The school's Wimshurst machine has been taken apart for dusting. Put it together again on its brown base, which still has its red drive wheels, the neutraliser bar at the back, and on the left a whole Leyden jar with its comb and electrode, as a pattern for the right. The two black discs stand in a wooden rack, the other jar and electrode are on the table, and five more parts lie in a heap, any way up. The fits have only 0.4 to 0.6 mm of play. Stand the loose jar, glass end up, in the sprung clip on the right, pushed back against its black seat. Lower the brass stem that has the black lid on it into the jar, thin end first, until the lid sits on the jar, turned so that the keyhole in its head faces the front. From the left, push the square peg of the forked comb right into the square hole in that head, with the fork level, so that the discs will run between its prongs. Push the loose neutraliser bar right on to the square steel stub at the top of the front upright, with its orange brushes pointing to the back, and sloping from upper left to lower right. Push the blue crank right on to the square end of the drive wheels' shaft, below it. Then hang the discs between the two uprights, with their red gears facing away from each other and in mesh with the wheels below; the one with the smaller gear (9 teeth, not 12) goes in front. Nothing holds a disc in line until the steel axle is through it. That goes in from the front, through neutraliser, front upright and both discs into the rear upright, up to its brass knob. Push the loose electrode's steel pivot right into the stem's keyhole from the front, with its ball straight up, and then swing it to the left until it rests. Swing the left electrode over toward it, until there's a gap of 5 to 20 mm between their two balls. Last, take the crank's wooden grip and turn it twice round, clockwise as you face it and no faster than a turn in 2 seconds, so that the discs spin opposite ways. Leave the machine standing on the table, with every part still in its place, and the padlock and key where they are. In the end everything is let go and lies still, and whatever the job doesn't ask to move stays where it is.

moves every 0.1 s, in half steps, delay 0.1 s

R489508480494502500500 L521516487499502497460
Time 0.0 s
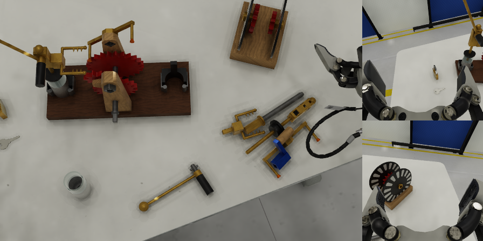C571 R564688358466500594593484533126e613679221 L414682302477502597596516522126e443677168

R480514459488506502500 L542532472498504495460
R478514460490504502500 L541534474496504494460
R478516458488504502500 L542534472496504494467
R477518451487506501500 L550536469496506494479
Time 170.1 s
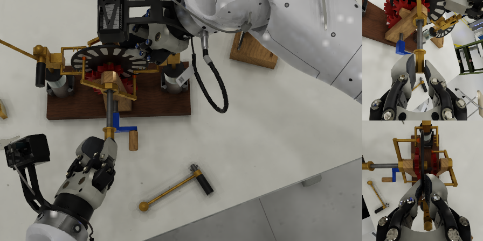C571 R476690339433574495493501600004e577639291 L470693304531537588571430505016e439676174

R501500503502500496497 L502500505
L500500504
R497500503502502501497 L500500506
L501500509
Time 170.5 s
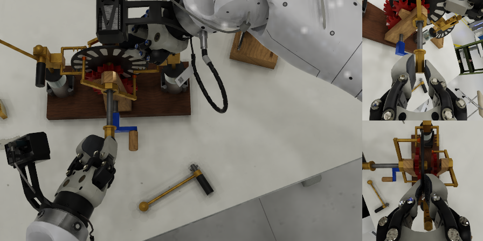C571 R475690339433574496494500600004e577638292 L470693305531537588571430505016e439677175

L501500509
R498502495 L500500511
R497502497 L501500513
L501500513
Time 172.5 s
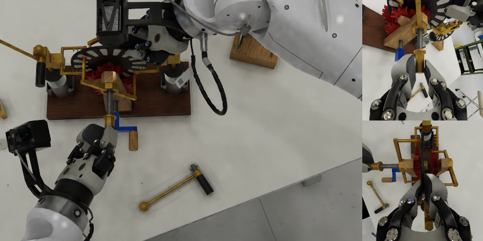C571 R476690338433574496494499600004e578638292 L470693309531536588571430504016e439678179

hold
hold
R500500500500500500514
R500500500500500500508
R502500501500500500505
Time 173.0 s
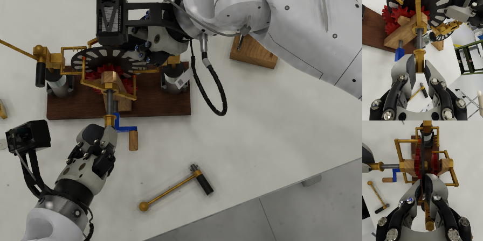C571 R475690338433574496494500600009e578638292 L470693309531536588571430504016e439678179

hold
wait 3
R515484500
R530468502
R544454510502514501500
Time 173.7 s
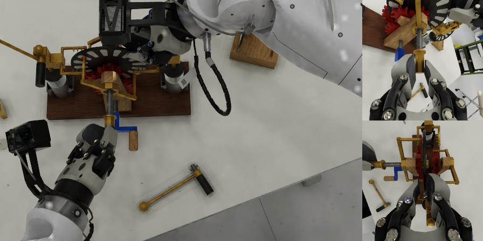C571 R477688338433574496494500600012e581638292 L470693309531536588571430504016e439678179

R550448510503526503500
R543464505505530504500
R535482504505534504500
R529494499503536503500
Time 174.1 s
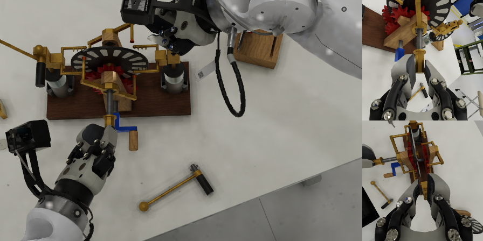C571 R485680341432573509511498599012e592637291 L470693309531536588571430504016e439678179

R528496501503536503500
R528502501503536503500
R528506501504536506500
R528512501504534506500
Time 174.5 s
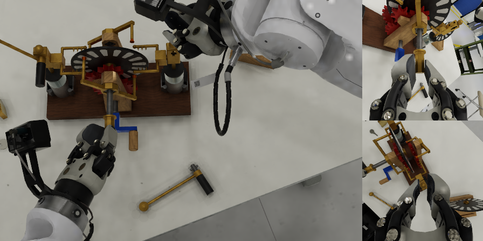C571 R491679343436570533542496591012e601640288 L470693309531536588571430504016e439678179

R528514501503536503500
R528516501503536503500e507530483
R524518499503534503500e503532482
R527520498500536504500
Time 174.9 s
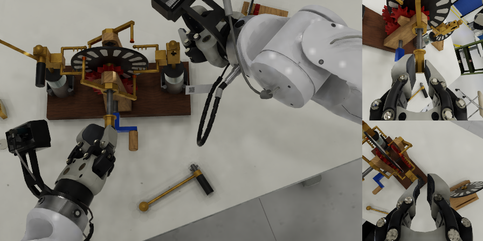C571 R497681346446566552565494576012e605645285 L470693309531536588571430504016e439678179

R522516498500536504500
R522518498502536505500
R523520497503534503500
R523520497503534503500
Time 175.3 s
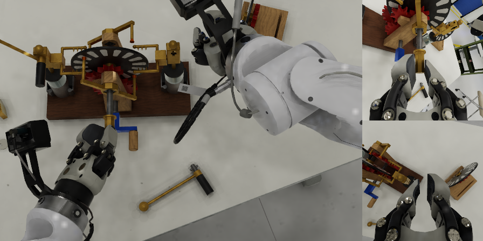C571 R503683348460563567584496554012e604650282 L470693309531536588571430504016e439678179

R522518498502536505500e476536486
R522522498500536504500e462566467
R522526498500536504500
R523534497500538506500
